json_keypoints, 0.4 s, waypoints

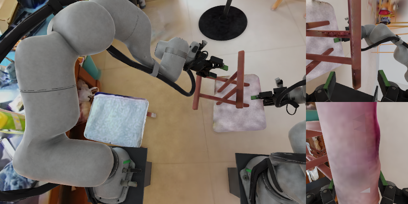R 417 -410 137, 7 87 -49, -9 -49 -87, 75. L 458 -181 400, -14 -89 -44, -7 -43 90, 82. Camera 4 -5 1130, 37 20 -91, 8 -98 -18
{"right": {"points": [408.0, -514.0, 196.1, 420.7, -386.9, 178.1, 412.5, -433.0, 95.8]}, "left": {"points": [474.8, -74.2, 452.6, 454.0, -202.7, 446.1, 461.1, -158.8, 354.3]}}

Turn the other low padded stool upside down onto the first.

{"right": {"points": [408.5, -512.1, 198.5, 419.2, -394.7, 163.4, 414.5, -420.9, 116.3]}, "left": {"points": [465.6, -126.7, 428.0, 445.5, -255.1, 418.2, 452.9, -208.9, 327.7]}}
